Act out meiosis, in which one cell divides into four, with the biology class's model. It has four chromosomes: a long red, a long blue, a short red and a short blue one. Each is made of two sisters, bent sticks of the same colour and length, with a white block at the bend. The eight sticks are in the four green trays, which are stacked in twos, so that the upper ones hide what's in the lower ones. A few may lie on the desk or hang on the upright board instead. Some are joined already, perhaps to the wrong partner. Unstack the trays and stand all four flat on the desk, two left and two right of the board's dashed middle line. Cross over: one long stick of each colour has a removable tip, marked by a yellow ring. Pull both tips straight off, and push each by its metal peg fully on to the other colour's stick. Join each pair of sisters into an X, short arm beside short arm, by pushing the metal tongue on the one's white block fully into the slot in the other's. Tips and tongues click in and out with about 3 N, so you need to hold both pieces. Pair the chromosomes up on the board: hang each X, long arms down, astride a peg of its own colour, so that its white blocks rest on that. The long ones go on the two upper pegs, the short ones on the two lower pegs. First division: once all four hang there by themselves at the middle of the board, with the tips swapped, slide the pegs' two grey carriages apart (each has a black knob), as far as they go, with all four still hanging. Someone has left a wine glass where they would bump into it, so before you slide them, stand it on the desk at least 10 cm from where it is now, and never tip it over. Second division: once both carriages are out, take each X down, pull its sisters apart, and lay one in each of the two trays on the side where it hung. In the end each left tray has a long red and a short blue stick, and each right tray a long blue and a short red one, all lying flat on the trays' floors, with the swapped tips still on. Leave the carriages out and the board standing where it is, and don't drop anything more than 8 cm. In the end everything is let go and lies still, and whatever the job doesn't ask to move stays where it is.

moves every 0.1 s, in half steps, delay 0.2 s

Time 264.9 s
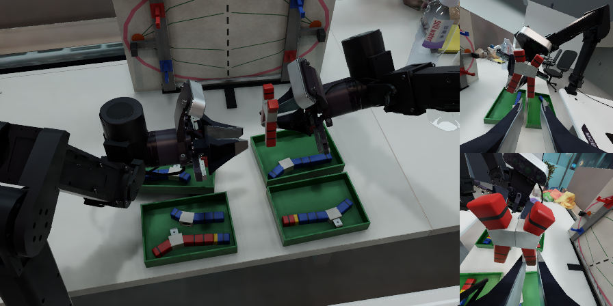C553 R513645375406533492485479597016 L509640363598502517517475405028

R499502496
hold
hold
hold
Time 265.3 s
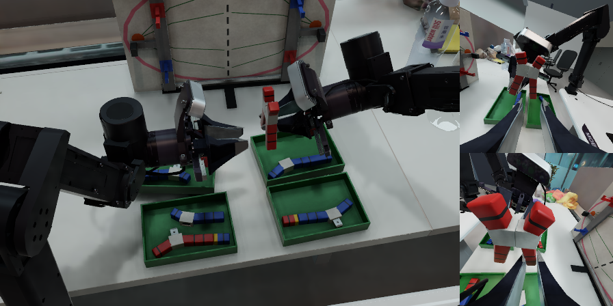C553 R513645374406532491484480597016 L509640363598502517517475405028

hold
L520502503503500496500
L537506506505502493500
L543502507505500493500
L535496510503498494500
L533494512
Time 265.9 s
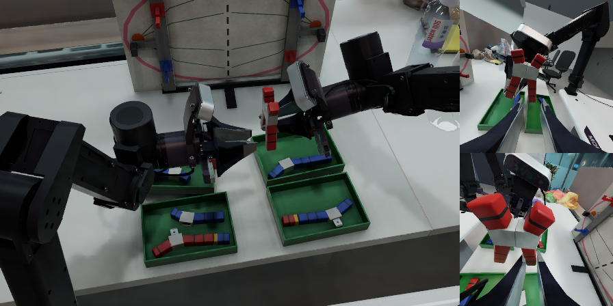C553 R513645374406532491484480597016 L514642363599499515515476404028

L531496511
L519498507
L507500505
L501502504498496502472
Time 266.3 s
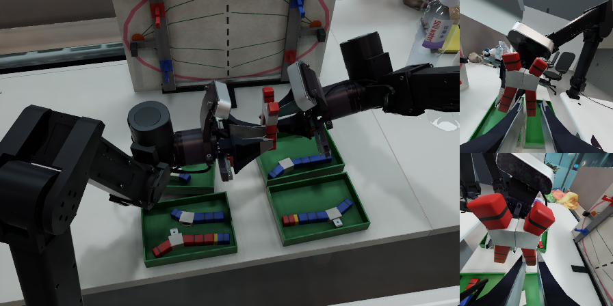C553 R513645374406532491484480597016 L519641364599497515514477404028

L501502504500498502472
L502500502500498500486
L502498502500498500486
L502498502500498500486
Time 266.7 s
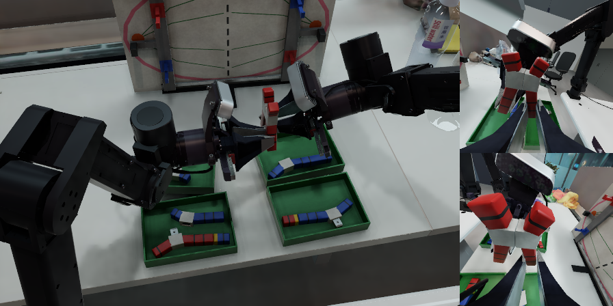C553 R513645374406532491483480597016 L519641365599498516515477404016

hold
hold
L501498492
L503498482
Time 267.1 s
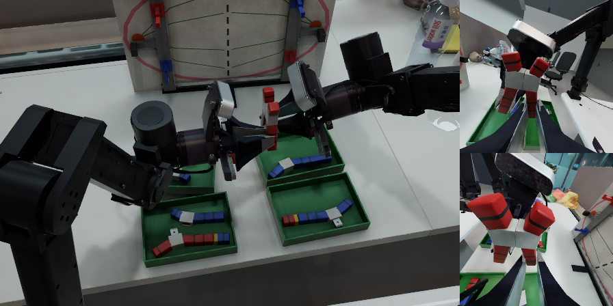C553 R513645374406532491484480597016 L520641365599498517516477404016

L505500472
L506500465
R503500507 L510500455502508500490
R503500507 L510500451502508500490
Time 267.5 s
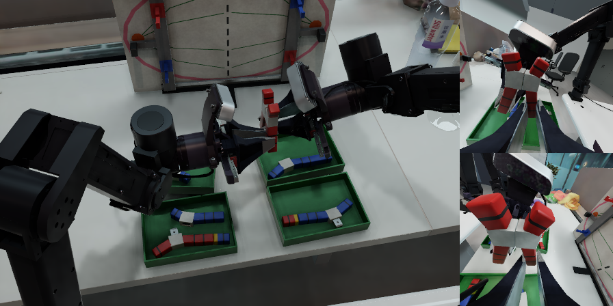C553 R513645373406532489482480596016 L520641362598498520519476405016

R501500504 L506500465
L501496480
L499496492
L499496496
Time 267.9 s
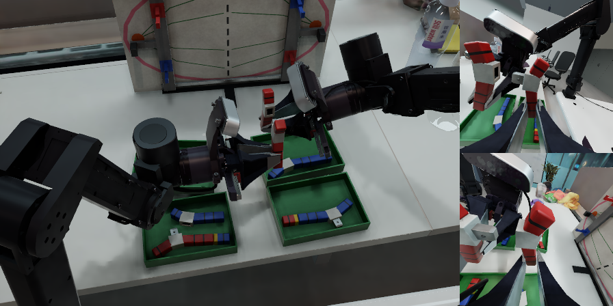C553 R513645374406532490483480596016 L521642356599499517516475404016

hold
hold
hold
hold
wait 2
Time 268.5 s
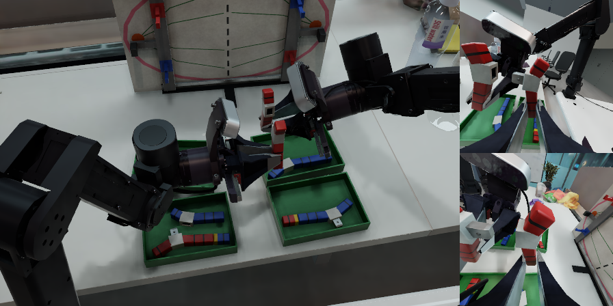C553 R513645374406532490483480597016 L521641355599498517516476404016

hold
hold
R539498509500504500490 L475506494495498503490
R576498517500506500490 L449510489493494507490
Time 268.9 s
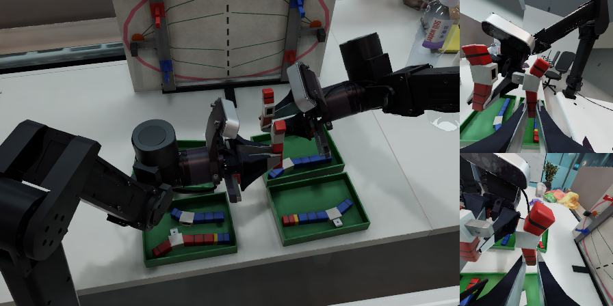C553 R513645374406532490483480597016 L521641355599498517516477404016

R609502525498516502490 L474532496479484527490
R620504522498524502490 L514552502466478545490
R622502525498530502490 L534574506462478571490
R619498526500530502490 L531584507464482589490
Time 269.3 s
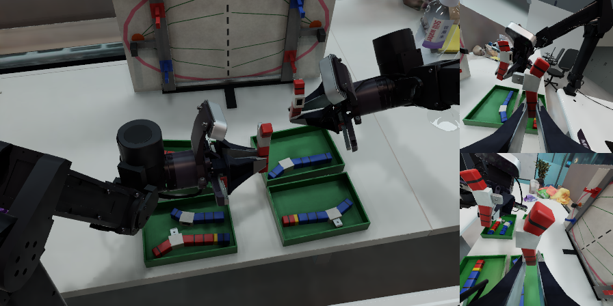C553 R532645380406533503496480598016 L518644354596513524527471408016

R590502517497522504490 L526586500472498605490
R563502509497514504490 L521588495475512613490
R529500499 L514590488479530622490
R507500493 L509586483482544629490
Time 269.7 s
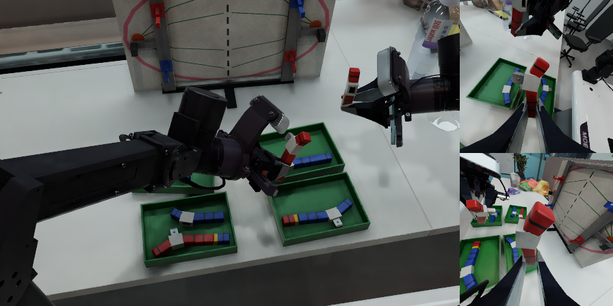C553 R551645386408533521515479597016 L526655357571568521545480413016

R498498489 L497570481487550613490
R495498491 L487556480487548597490
R495498491 L480532484490532561490
R495498491 L478516484492516533490
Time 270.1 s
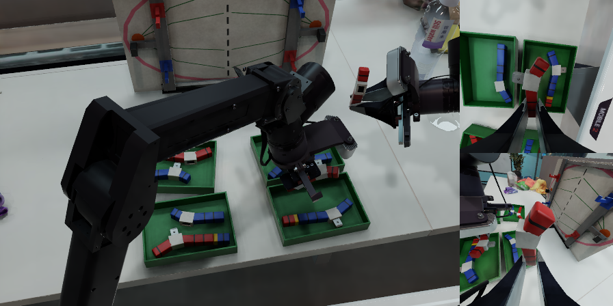C553 R553645386408533522516480597016 L531668357514599503524500403016

R497500493 L482502489496504513490
R499502496 L487500496499500508490
L491502494497500506490
L491502494497500506490
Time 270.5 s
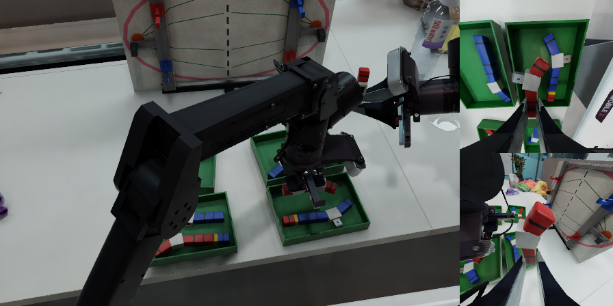C553 R553644386408532521515480597016 L529669356502600501518500402016

L491502494
L493502495
L496502497
hold
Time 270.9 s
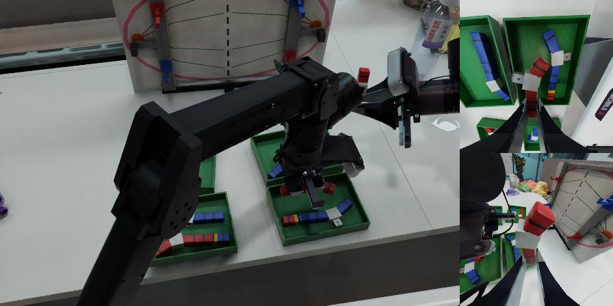C553 R553645385408532521515480597016 L528669355500600500518500402016

hold
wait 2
L502522500
L506546501500502502490
L506556501
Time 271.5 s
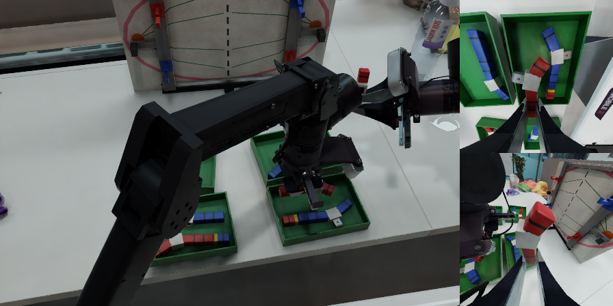C553 R553645385408532521515480597016 L528670355500600500518500402016

L504552501
L504528503
L503510505
L504504503500500498514
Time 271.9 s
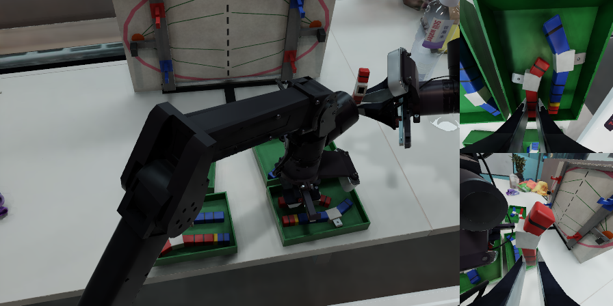C553 R553645385408532521515480597016 L528679355498600499517499401016

L500504500500500500508
L500504500500500500506
hold
hold
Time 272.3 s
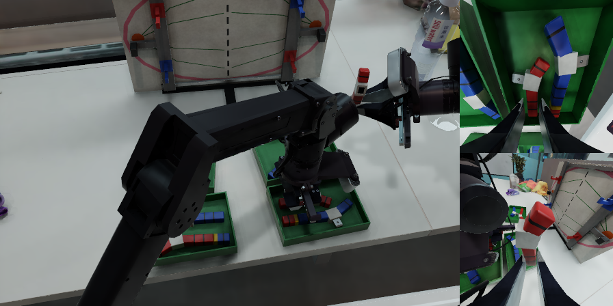C553 R553645385408532521515480597016 L529679355499600499517500401024

hold
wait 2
L496466499502496500500
L492432499502494500500
L458422495516466499536
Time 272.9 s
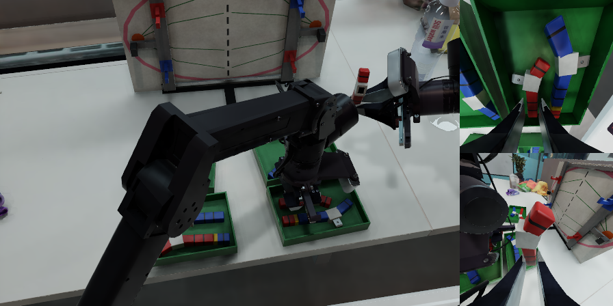C553 R553645385408532521515480597016 L529679355498600499517500401024

L426432491529440495536
L403448496540416491523
L400456501547404484505
R489522504483504467490 L396456503551398476500
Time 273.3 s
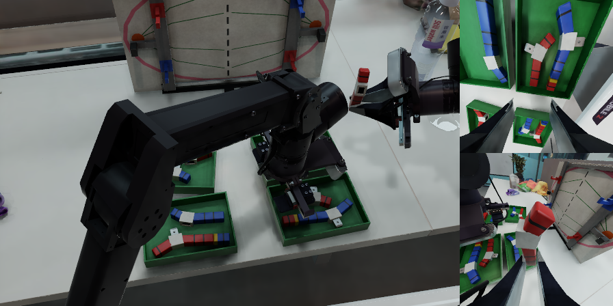C553 R553645385408532521515480597016 L513666352497599516552515416060

R479544506467506433490 L396456503552398470500
R479564506463506406490 L394456502551398464500
R487574504463504396490 L394456502553400460500
R493572503474496390490 L404460502549410460500
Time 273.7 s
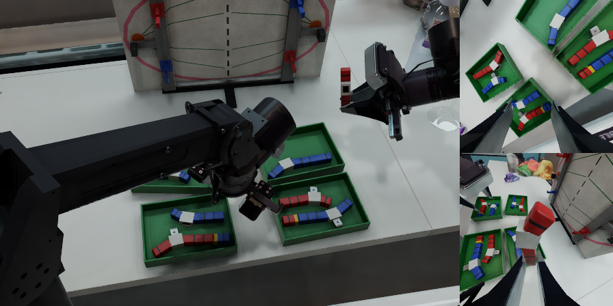C553 R547651387428568512509492599016 L492660350494590544593521469060

R498566502481490387490 L414462504545420461500
R502560502493480385490 L446474505531448473500
R506556503502474383490 L470482507519470483500
R510540504509474402490 L491492507510486491500
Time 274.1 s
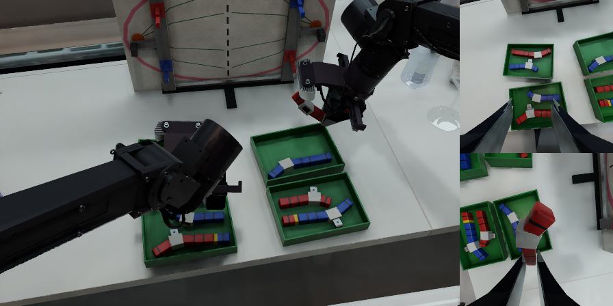C553 R542664389488599500494500600016 L479655349489579560599504513060

R513526504511476423490 L495492505507492497500
R519506509510486455490 L497494506504496499500
R519496509508496477490 L497494506
R517490507506500489490 L497494506
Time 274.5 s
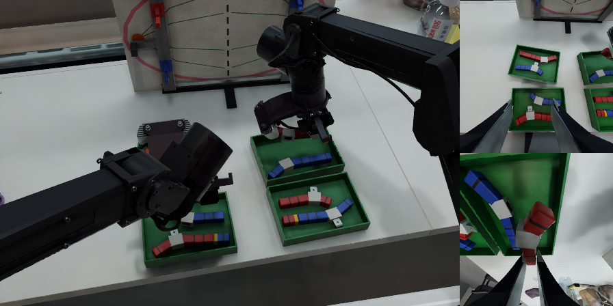C553 R541670389527596504479501598016 L478654349489579561599501516060

R513492506505500493490 L499494504
R513492506503500492490 L499496504
R511492506503500492490 L497496504
R508494503
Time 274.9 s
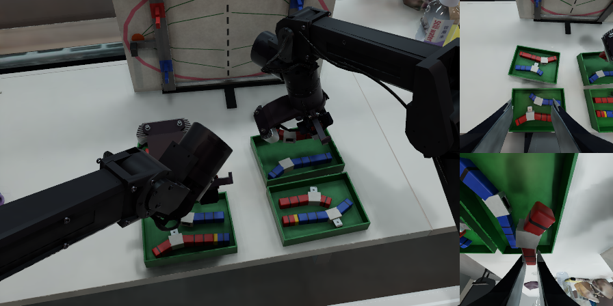C553 R542670389529596505479501598016 L478654350489578561599501517060

R506498501
hold
hold
hold
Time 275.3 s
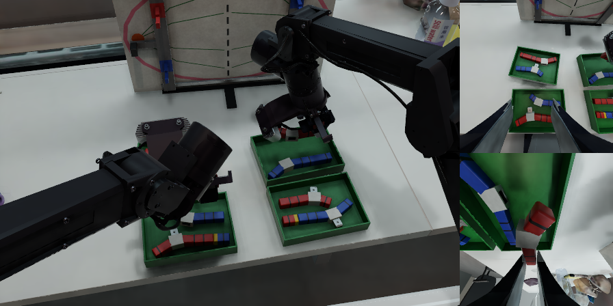C553 R543669390531595507479500598016 L478654350488578562599501517060

hold
R502524500500504500490
R504548503500506500490
R499556504
R497552506
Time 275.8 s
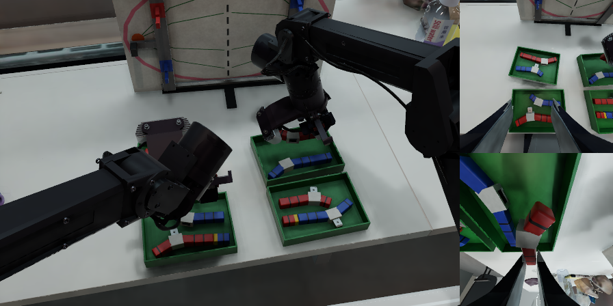C553 R544673389532595505481501598016 L478654350488578562599501517060

R495528505
R495510505
R495502505502500502514
R495502505502500502508
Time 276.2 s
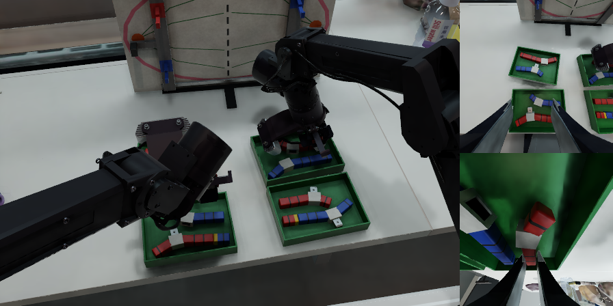C553 R544679389532594505482501598016 L478654350488578562599501517060

R495502503502500502505
hold
hold
hold
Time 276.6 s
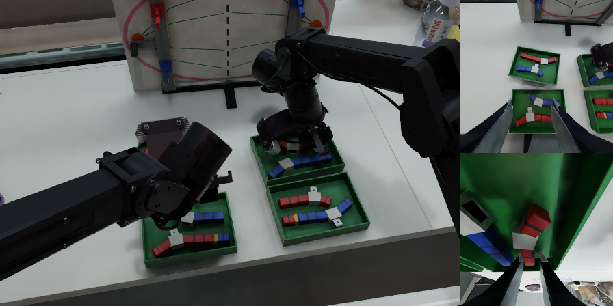C553 R544679390532595506482500598023 L478654350488578562599501517060

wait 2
R498468498502502500500
R499434496504506503500
R496426477525528510536
R495434461544548518536
R486452451556566530523
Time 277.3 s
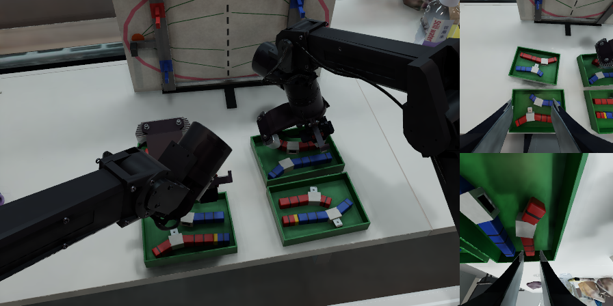C553 R544670387529595511493491599045 L478654350488578562599501517060

R483462455562578539505
R483462457560584551500
R481460456557584558500
R481460456551584568500
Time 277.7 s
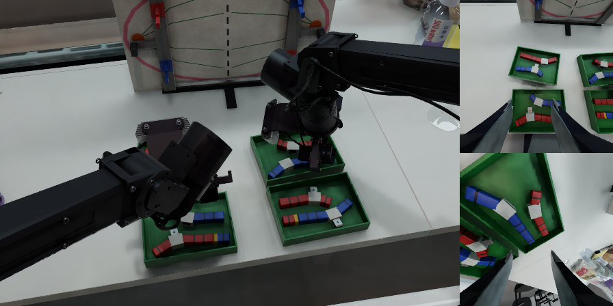C553 R542663375517593533541463583059 L478654350488578562599501517060

R483460457546584573500
R483460457539580578500
R483460459535576583500
R485466471525560567500
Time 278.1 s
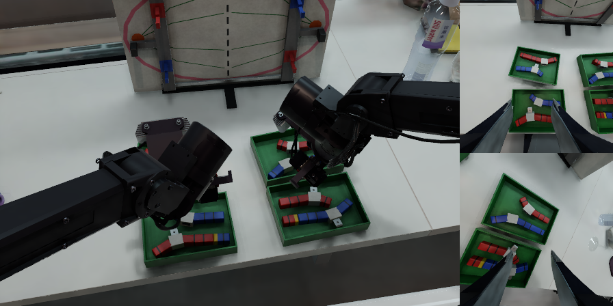C553 R540658366501586551583471547059 L478654350488578562599501517060

R489472484516544551500
R494484497509524528500
R497490504506512513500
R497492508505506505500
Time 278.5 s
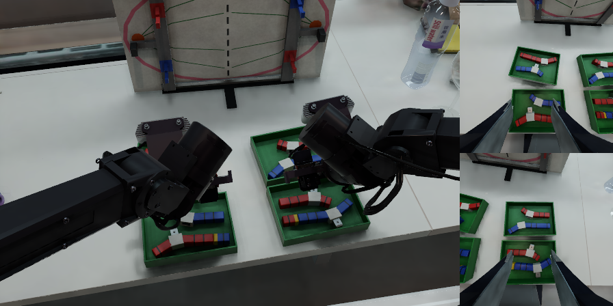C553 R539654360490579560598498519059 L478654350488578562599501517060

R497490506506504503500
R499492506506502501500
R499492506
R499494506
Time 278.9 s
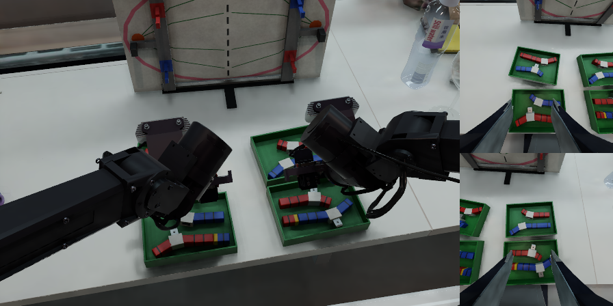C553 R539654361490578562598499517059 L478654350488578562599501517060

R497496504
R498496502
hold
hold
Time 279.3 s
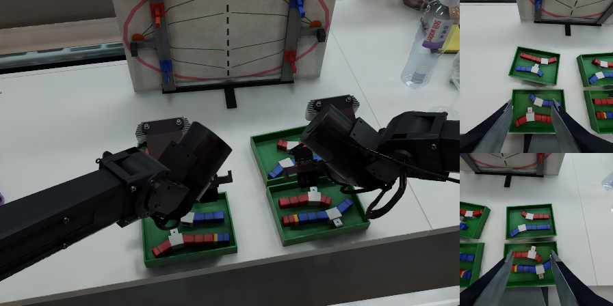C553 R539653361490577563599499517059 L478654350488578562599501517060

hold
hold
hold
hold
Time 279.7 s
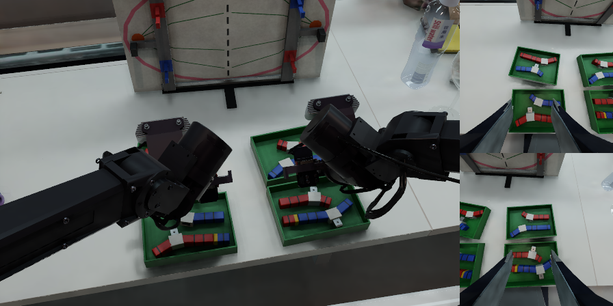C553 R538653361490577563599499517059 L478654350488578562599501517060

hold
hold
hold
hold
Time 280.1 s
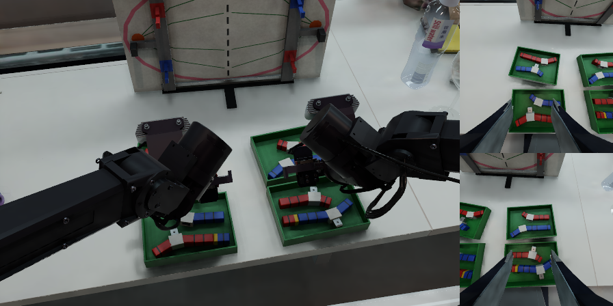C553 R538653361490577563599499517059 L478654350488578562599501517060

hold
hold
hold
hold
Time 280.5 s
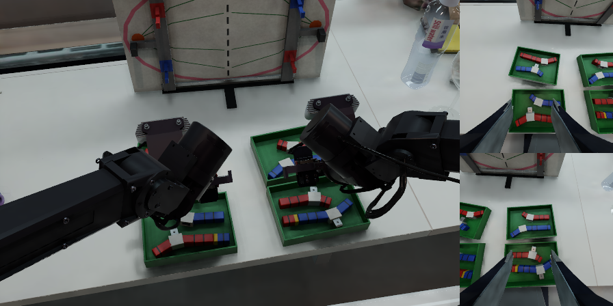C553 R538653361490577563599499517059 L478654350488578562599501517060

done
